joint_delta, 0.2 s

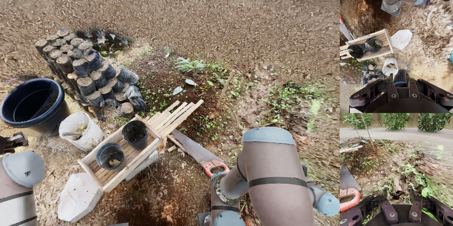R joints -13 -89 144 -138 -45 82, 244 -625 169, 70 -8 -71, -11 -99 0, 70. L joints 103 -122 105 -97 -90 -10, 314 460 538, 41 10 -91, -38 92 -7, 40. Camera 4 -24 1112, 56 -6 -83, -12 -99 0

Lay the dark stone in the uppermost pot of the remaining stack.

R519550508427501521499 L500500500500500500501
